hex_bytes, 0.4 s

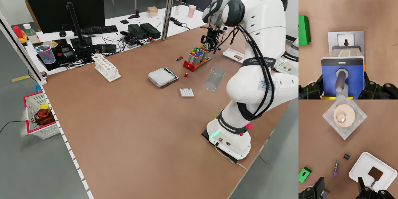R 766 361 1341, 0 100 0, 99 0 -17, 66. L 527 567 1098, 0 100 1, 69 0 -73, 67. Camera 672, 6 75 66, 100 -8 0

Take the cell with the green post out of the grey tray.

80080080080080080040A8C57FF802800800800B0F
